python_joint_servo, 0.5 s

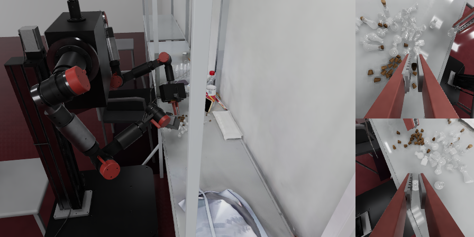R joints 113 -94 -121 -86 29 70 -30, 344 22 58, 32 58 -75, 88 -48 0, 9. L joints -98 -111 99 -104 -15 102 45, 398 141 62, 10 -58 -81, -88 -43 20, 7. Camera 218 -1068 844, 13 82 -56, 99 -15 0
right.servo_j([1.968, -1.639, -2.104, -1.494, 0.503, 1.226, -0.523])
right.gripper.move(0.009)
left.servo_j([-1.706, -1.937, 1.733, -1.814, -0.257, 1.778, 0.788])
left.gripper.move(0.007)

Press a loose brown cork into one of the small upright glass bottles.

right.servo_j([1.949, -1.613, -2.105, -1.464, 0.525, 1.175, -0.554])
right.gripper.move(0.004)
left.servo_j([-1.638, -1.943, 1.707, -1.839, -0.372, 1.701, 0.901])
left.gripper.move(0.001)
